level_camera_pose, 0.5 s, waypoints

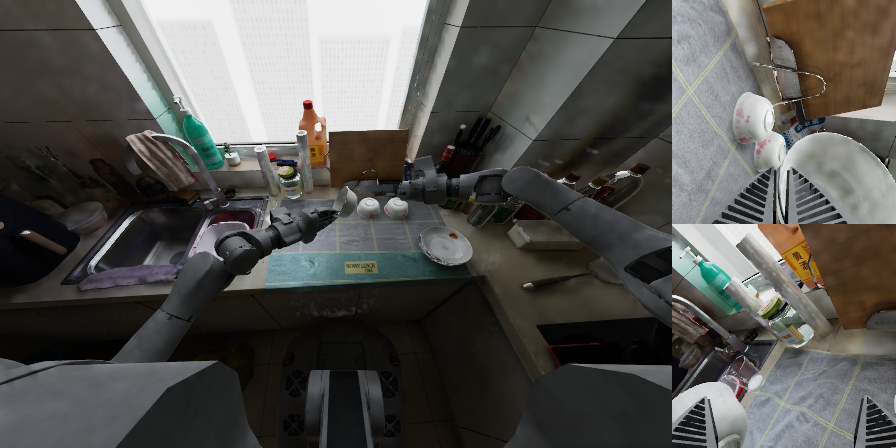R 119 450 524, -82 40 40, 57 64 52, 118. L -1 486 456, 67 33 66, 20 -94 27, 8. Base. Head 0 50. Camera 650, 0 77 64, 100 0 0
R530613381418540540557564552118 L500621364567533566520406527008 B500500500 E500500

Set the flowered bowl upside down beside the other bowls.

R527606373409522535538576553120 L503615363565522573487409539000 E500499
